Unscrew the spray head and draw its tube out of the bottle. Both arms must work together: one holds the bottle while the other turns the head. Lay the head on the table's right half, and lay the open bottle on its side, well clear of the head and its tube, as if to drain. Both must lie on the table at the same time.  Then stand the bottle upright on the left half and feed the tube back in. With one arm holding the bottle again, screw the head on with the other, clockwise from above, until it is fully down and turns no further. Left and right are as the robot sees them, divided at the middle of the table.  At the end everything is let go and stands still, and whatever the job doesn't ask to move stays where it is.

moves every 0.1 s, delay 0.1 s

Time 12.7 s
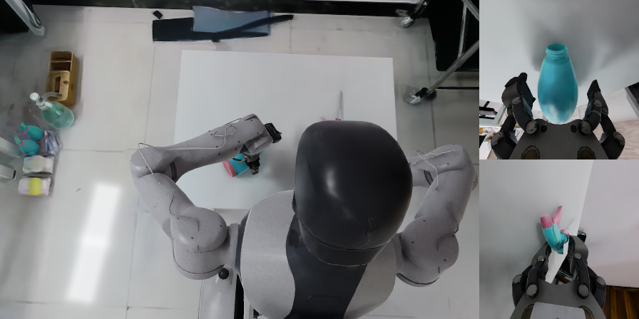C575 R593847372503553585501415553032e645758311 L512848340493600496554500416104e448763311

R500498502478500502510 L501483501500500500506e496480511
R501495503477500501513 L501483501500500500507e496476514
R500495502477500501509e510484498 L498482504
R500490503477496500513e508483499 L499483501501501500506
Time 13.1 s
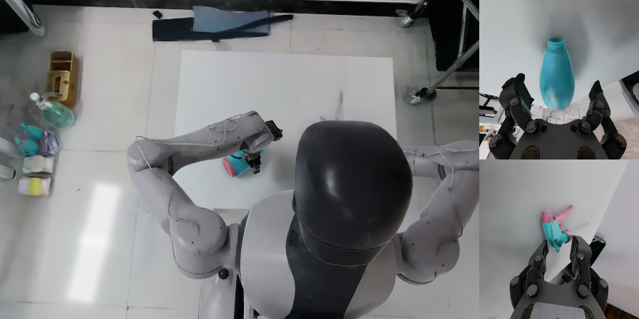C575 R593848370502580560501440580048e650749311 L512841341493600495554500416112e446757314

R501487504476492499509 L500483500
R501482507479486497510 L500487501e498481509
R498481509481481496506 L500490502e500478511
R494487509487475494500 L498494503
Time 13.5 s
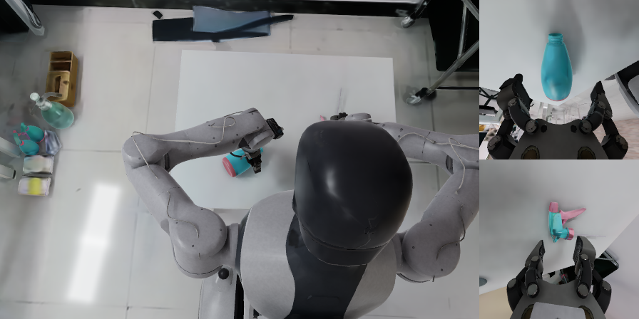C575 R593844370497596528479472594061e649742314 L512836340494600496554500416115e445753315

R491492512494470494500 L500498501
R490498508497466493490
R489500509499464492490 Le503485508
R488501508499464492487 Le503482510
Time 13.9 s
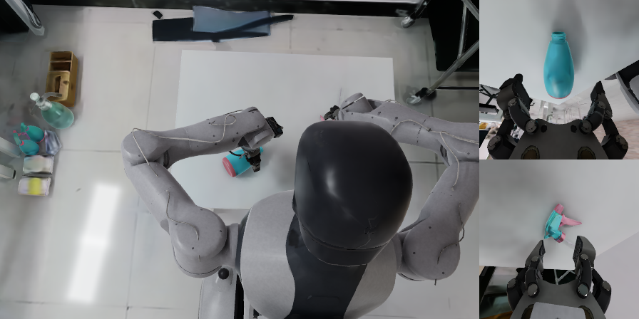C575 R589843373495598520434482573053e642736319 L512836340494600495554499416115e445750317

R488501508499464492492 L498499502
R488501508499463492489
R488501508499462493492
R489500508500462492489 Le504483508
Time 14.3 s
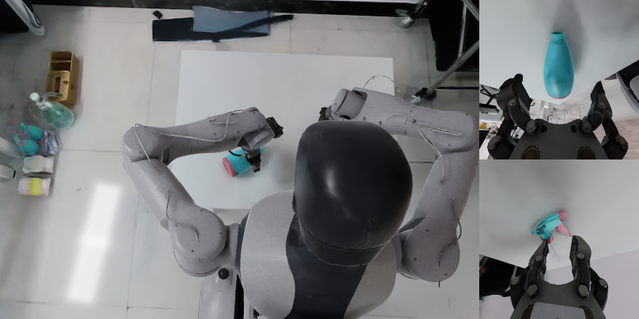C575 R583844376494599515404490526039e632731324 L512835341493600496553500415116e446746319

R490500509500463491492 Le505481509
R491500507500472493492 L498499502
R495500505500480495500
R498500502500490498500
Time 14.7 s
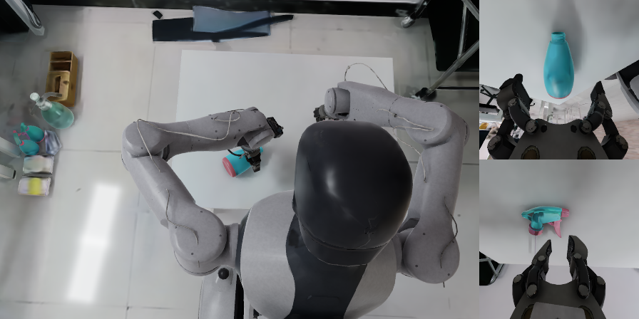C575 R580844378497599513401499484029e621726327 L512835341493600496553501415116e447743320

hold
hold
hold
hold
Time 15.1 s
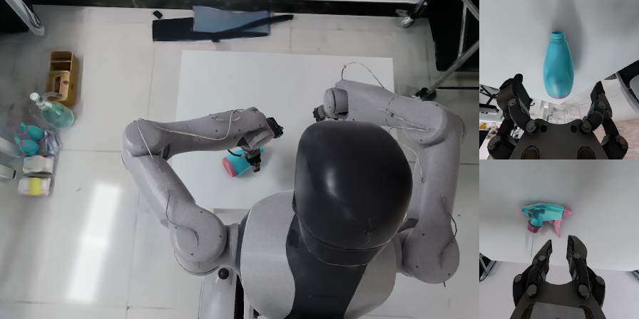C575 R580844378498599514402500482029e620726328 L512835341493600496553500415115e447742320

hold
hold
R500503499503503500500 L499505500
R501506500506505501500 L499510501
R502510497506506502500 L497516501500499501500
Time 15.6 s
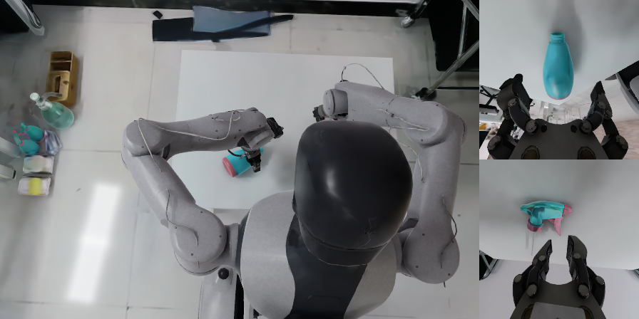C575 R580845379498598519401501485029e621726327 L512837341493600496553500415116e447743320

R504512497507507501500 L496518501
R502513496503505501500 L496519500499499500495e505503502
R501513495 L497518500499499500495e505502502
R501512500 L497516501500500501487
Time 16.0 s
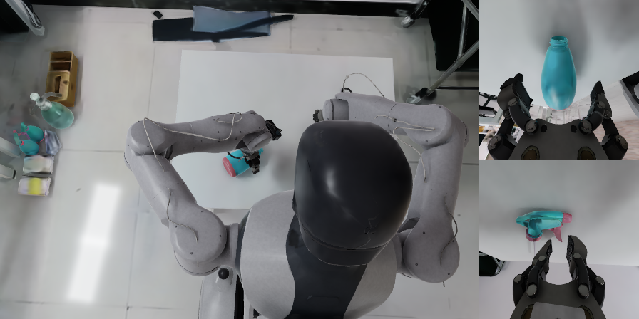C575 R581849379498597525400500491029e623730327 L511844341493600496555500416112e449745321

R501512500 L499516500500500500490
R500510499 L499513499500500500490
R500508499 L498510500500500501495
R500504501501500500472 L499505500500500500460
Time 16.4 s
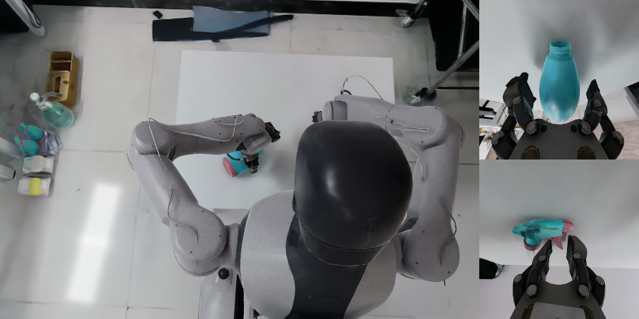C575 R581853379498597525400500492029e622732327 L511849341493600496554501416099e450747321

R501502500501500500472 L499502500500500500460
R500502498500500500485 L498501500500500500460
R501502497499500500488 L498501500500500500460
R501502497499500500488 L498501500499500500460
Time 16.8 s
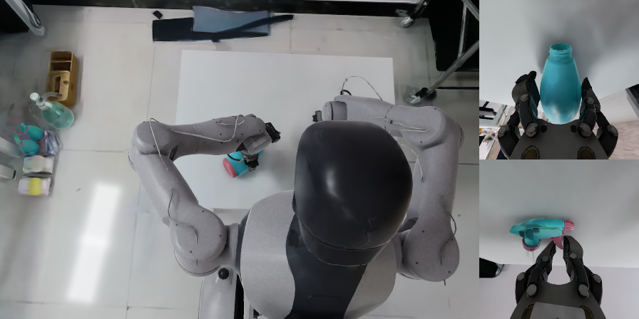C575 R581853380498596526400500492014e622733327 L511849341494600496554500416077e450747321

R501502497499500500488 L498501500499500501460
R501502498
R501502498
R501502498
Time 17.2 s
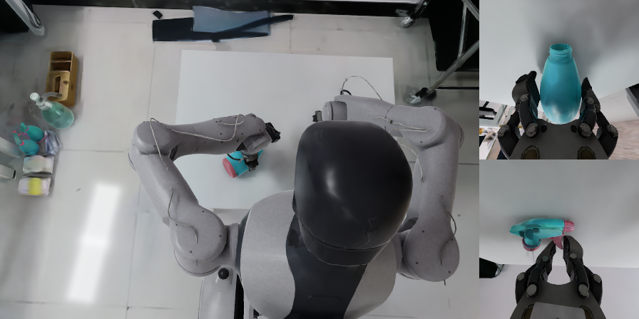C575 R581853379498597526400500492014e622732327 L511849341493600496554500416077e449747320

R501502498
R501502498
R501502498
R501502498
R501502498
R501492498 L500493501504499494490
R501482498 L500486501508499488490
R498468500498503501490 L502481500511500483490
R494461500496506502490 L506480500513500479490
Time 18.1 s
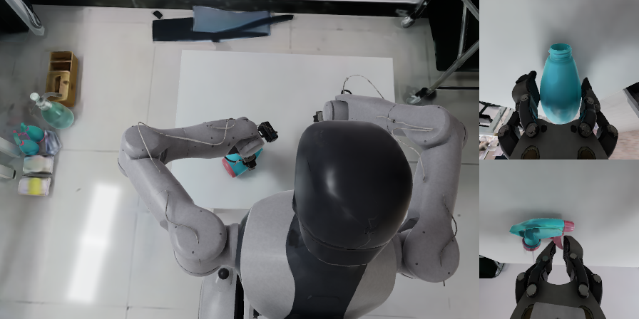C575 R581847377498597523400499493014e623728327 L512845342509599507554501416077e441745314

R486456497489514506490 L508484498513500478490
R480454493483520509490 L509488496513500479490
R476451496482523510490 L510490495513500479490
R475451495481525510490 L510491494512500478490
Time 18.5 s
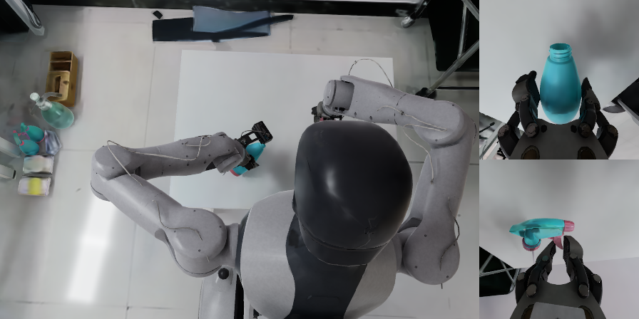C575 R573830372491600500403491521014e624721326 L517839343540587527554501416077e428743301

R474452495480525511490 L509492495512500478490e483506469
R474453494480525511490 L508492496513500479490e488508473
R475455494481525511490 L508493496513499479490
R474456492481524513490e495480497 L508493497512499479490
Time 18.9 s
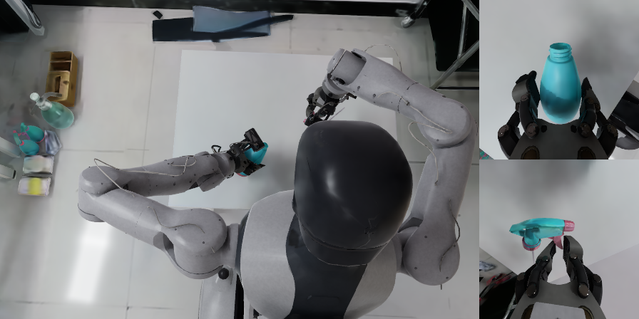C575 R562811367471593476420490559014e625717325 L522834342566561543554501416077e423746291

R475459492485524515490e501474494 L507494496512500480490
R479463494489524513490 L508494497513500480490
R477466489492524516490 L509497496512500480490
R477469488495524518490 L508500497512501480490
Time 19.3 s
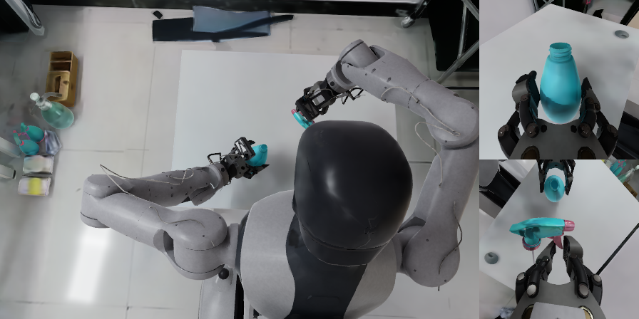C575 R550795363440576476450488586014e630710322 L525829341580528552555500416077e425753289

R476472486499524520490e534483479 L505506499512501483490
R476476486503525521490e536492478 L502511500511500485490
R477478483504525521490 L501511499507500491490e516527496
R475479481505525522490 L501511500503500496490e510517495
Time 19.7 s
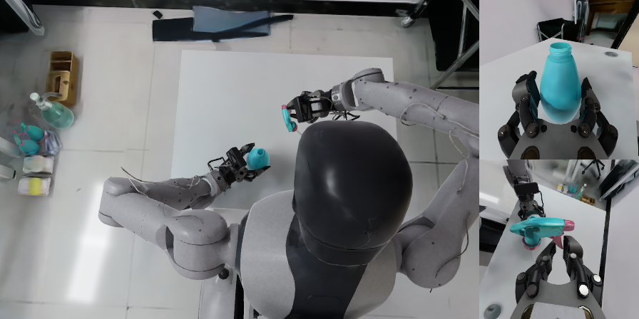C575 R539785360416553507491474596013e642708315 L526832340584502554554502416077e431764289

R474480481505524522490 L501505502
R474483480504522521490 L502504501
R479491483503517517490e505536506 L501501501
R483499484501512513490e499536509
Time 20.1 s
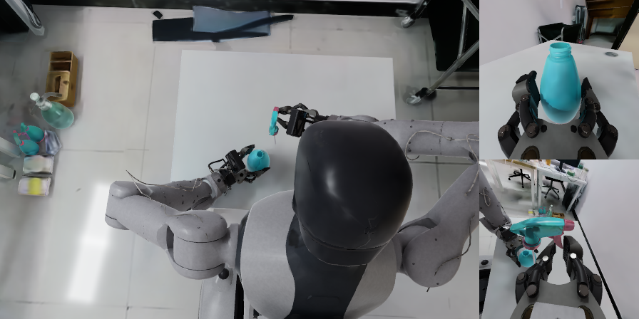C575 R529777355412525540531469590013e649717313 L526833340584499554554502416077e433767289

R491508491500507507490
R494515493
R498513498
R500511501
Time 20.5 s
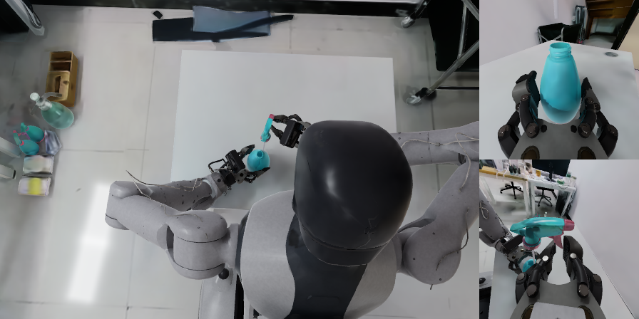C575 R527781352413520545539471588013e648725316 L526833341584499554554502416077e433768289

R500505501
hold
hold
hold
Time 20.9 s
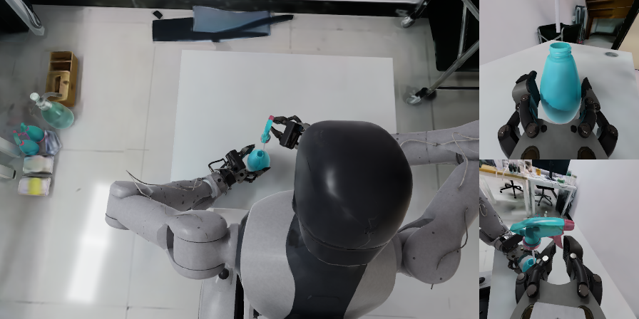C575 R527783352413520545539471588013e647726316 L526833341584499554554502416077e433768289

R497500498
R495501495
R494501493
R495501493
R497500495
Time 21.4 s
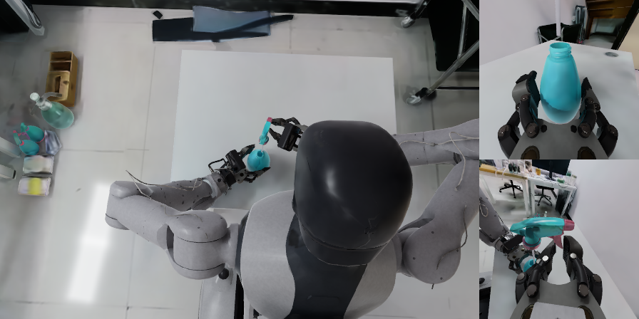C575 R525783351413520545539471587013e646727317 L526833341584499554554502416077e433768289

R498500497
R498505498
R499510499
R501522499500502500490
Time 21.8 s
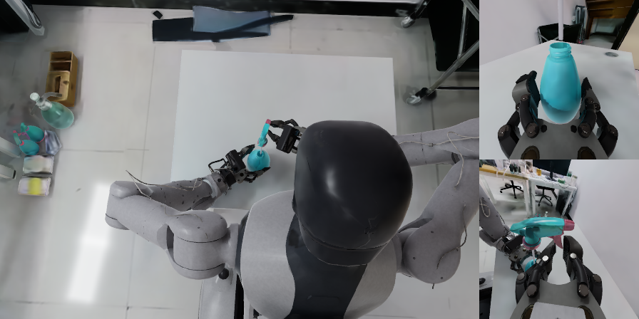C575 R524785350413520545539471588013e645729318 L526834341584500554554502416077e433768289

R502532500500504500490
R502541497499505500490
R502544497499506500490e493540500
R502546496499506500490e494543496
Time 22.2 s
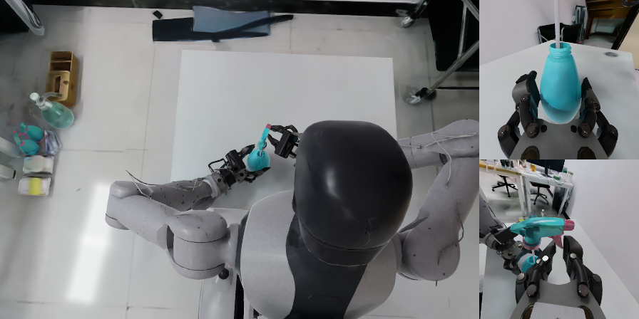C575 R526799350416519552545470584013e642739319 L526834341584500554554502416077e433768289

R503545498498507500490
R501534497499505500490
R500524497499503500490
R499512498
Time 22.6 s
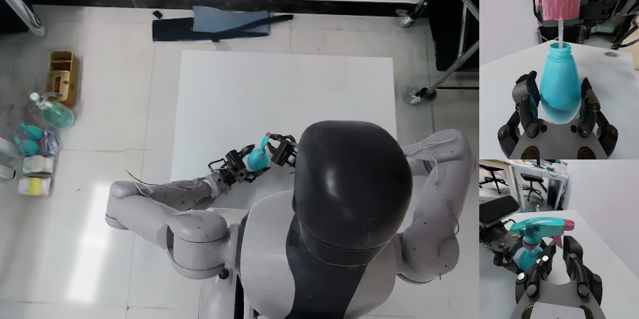C575 R527813349421519558551471581013e639751318 L526834341584500554554502416077e433768289

R500504500e502508496
Re503505497
R502501502
hold
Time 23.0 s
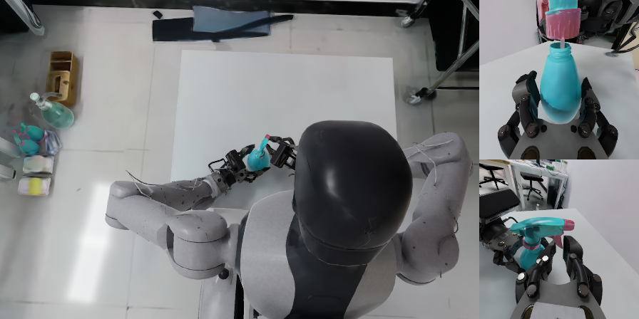C575 R526814349421519558552471581013e639754317 L526834341584500554554502416077e433768289

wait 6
R500502501
R500504502
R500503501
R499503500
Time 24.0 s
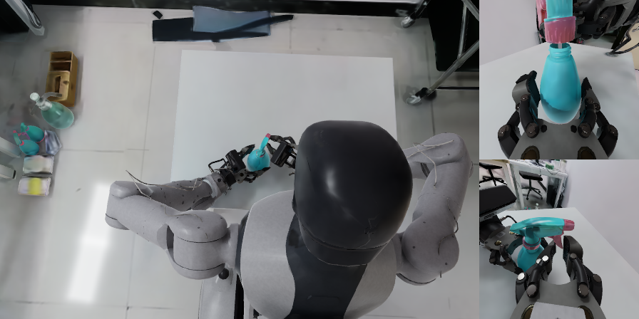C575 R527815350421520558552471580013e639754317 L526834341584500554554502416077e433768289

R499504499
R499504499
R499505499e502508495
R499506499e502509495
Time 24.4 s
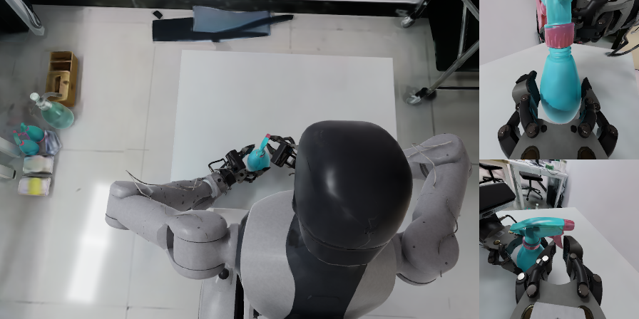C575 R526817350421519558551471581013e639756316 L526834341584500554554502416077e433768289

R501506500
R500506500
R500505500
R500503500
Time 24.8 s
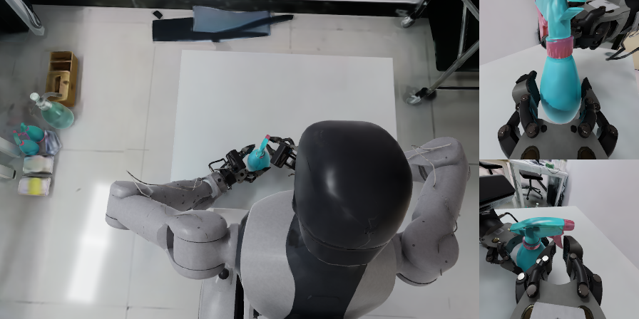C575 R527819350421519558552471580013e639758315 L527833341584500554554502416077e433768289

R500503500
R500502499
R500500500
hold
hold
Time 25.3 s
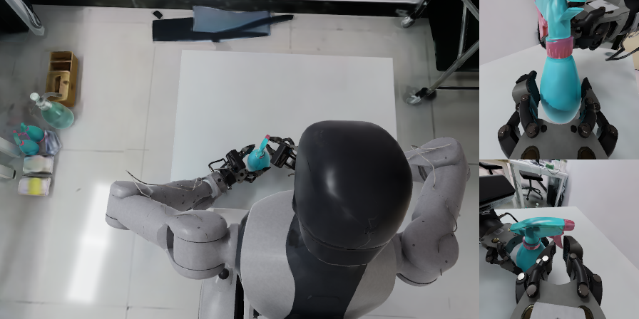C575 R527819350421519558552471581013e639758315 L527834341584500554554502416077e433768289

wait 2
R500500500500500500514
R500500500500500500512
R500500500500500501509
hold
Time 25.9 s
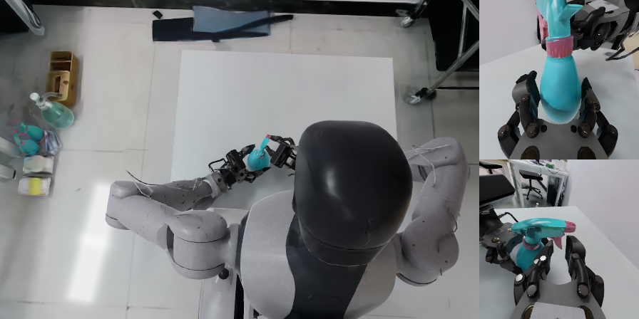C575 R527819350421519558552471580024e639758315 L527834341584500554554502416077e433768289

hold
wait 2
R505499496500499499500
R510497492500498497500
R514494488500496495500
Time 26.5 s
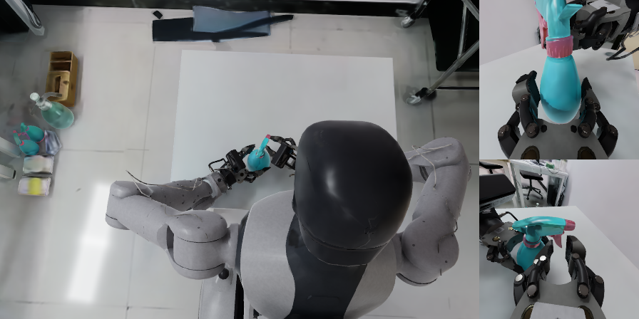C575 R529819348420521557550471581024e641755315 L527834341584500554554502416077e433768289

R516492487501495494500
R511487487501489485508
R505483488501483477508e509444508
R500472493503479474509e502435508
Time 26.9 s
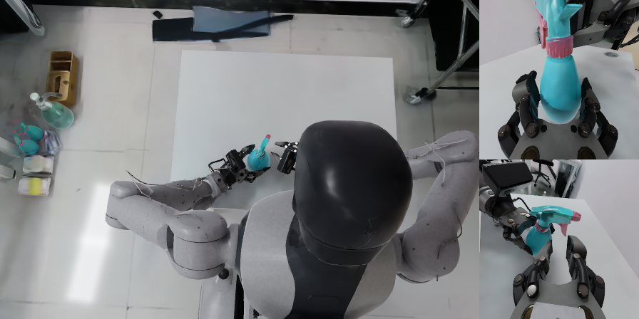C575 R533816342419539543529463588031e644740317 L527834341584500554554502416077e433768289

R499471494502479473505
R495471495503478472507
R492474495504477472505
R489478497504477472507
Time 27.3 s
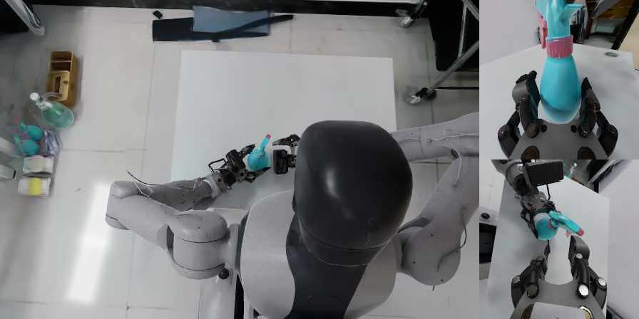C575 R533808338433572518483461590039e637716320 L527834341584500554554502416077e433768289

R487482500503477472505e453462507
R484486502503477472508e445472508
R481489503503478472506
R479492503502477472508
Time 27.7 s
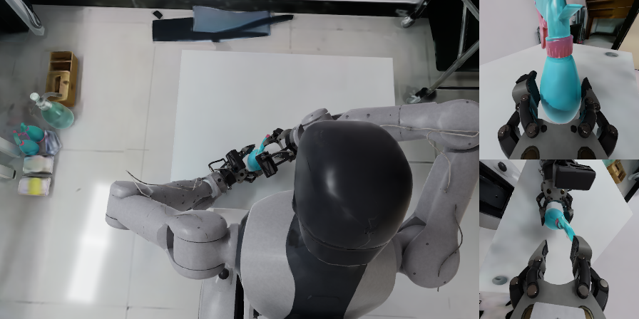C575 R529803337466594502441477577048e616703321 L527834341584500554554502416077e433768289

R478494503502477472506
R482497503503483478506
R485498501502488485500
R493499501501494492500e480506499
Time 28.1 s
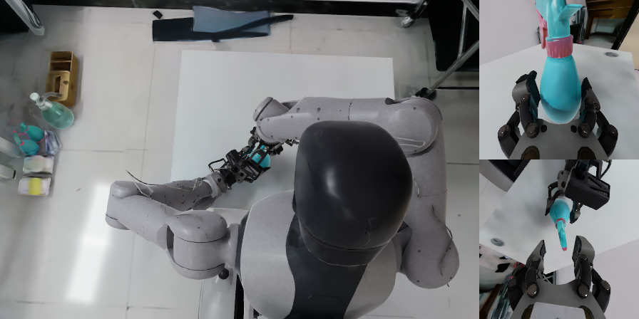C575 R523801337498600498419500558056e594699321 L527834341584500554554502416077e433768289

R496500502e495505502
R498501499
hold
hold
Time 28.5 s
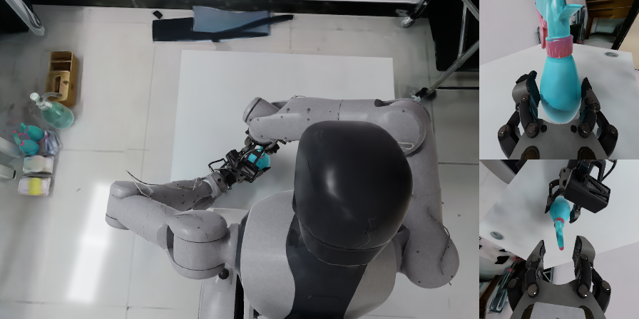C575 R522801338500600500418500557056e590701321 L527834341584500554554502416077e433768289

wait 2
R500505499500495500500
R501510500500490500500
R502516500499492501490
R501519499499495501490
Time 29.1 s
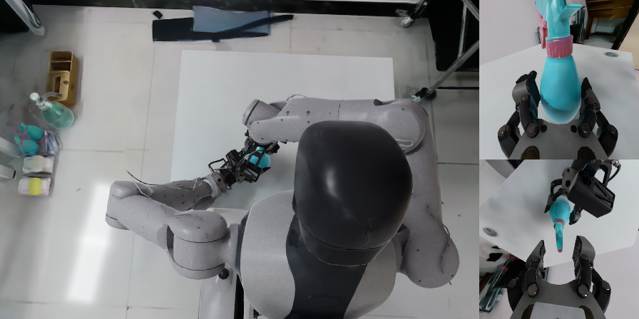C575 R523805338500600500413500549053e590704322 L527834341584500554554502416077e433768289

R501520499499497500487
R501521500500499500492
R501517500500500500493
R500513499e493502499
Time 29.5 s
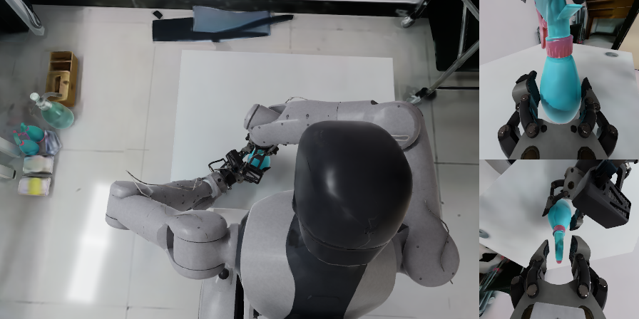C575 R523812338500600499411500546039e591709324 L527834341584500554554502416077e433768289

R500506501500500500461e494498498
R502501503502500499463
R501500503501500499477
R501500502501500499485
